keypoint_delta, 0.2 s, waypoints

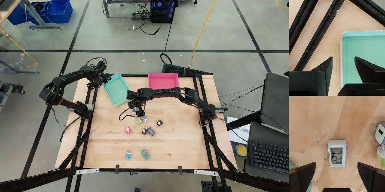R -71 882 297, -31 94 -10, 29 -1 -96, 68. L -344 842 481, -6 98 16, 84 -4 54, 37. Camera 929, -1 91 42, 100 1 0

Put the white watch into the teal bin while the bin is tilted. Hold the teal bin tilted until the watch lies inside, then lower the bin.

R498511500502500495500500504 L501513502497501497505500501
